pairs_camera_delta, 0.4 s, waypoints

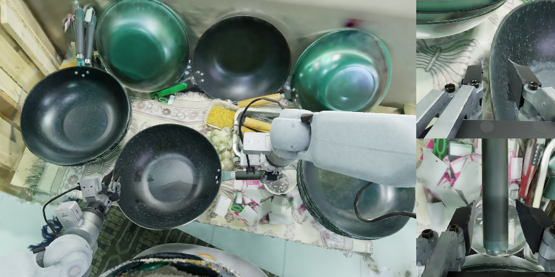R 156 101 844, -4 38 93, 6 -92 38, 41. L -280 103 884, 9 -54 84, 97 -13 -19, 24. Camera 939, 0 -39 -92

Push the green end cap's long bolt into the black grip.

R: position x=+6 y=-78 z=+18 rotation rx=-2.0 ry=+8.7 rz=+5.0 grip=-6 | L: position x=-2 y=-1 z=+1 rotation rx=+0.1 ry=-0.3 rz=+0.0 grip=-24
